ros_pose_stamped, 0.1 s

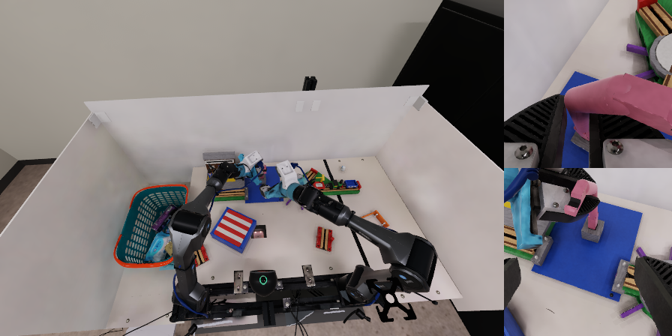R 356 -41 222, 70 25 -67, 34 -94 0, 89. L 497 -1 149, 48 -68 -55, -87 -45 -21, 16. Camera -68 77 866, 62 -3 -79, -7 -100 -1
right_pose: {position: {x: 0.3563, y: -0.0415, z: 0.2219}, orientation: {x: -0.899, y: -0.158, z: -0.402, w: 0.069}}
right_gripper: {position: 0.0894}
left_pose: {position: {x: 0.4971, y: -0.0011, z: 0.1494}, orientation: {x: 0.725, y: -0.497, z: 0.447, w: 0.164}}
left_gripper: {position: 0.0162}

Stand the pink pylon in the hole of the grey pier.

right_pose: {position: {x: 0.3563, y: -0.0415, z: 0.2221}, orientation: {x: -0.899, y: -0.159, z: -0.401, w: 0.070}}
right_gripper: {position: 0.0901}
left_pose: {position: {x: 0.4968, y: -0.0009, z: 0.1451}, orientation: {x: 0.725, y: -0.497, z: 0.447, w: 0.164}}
left_gripper: {position: 0.0006}
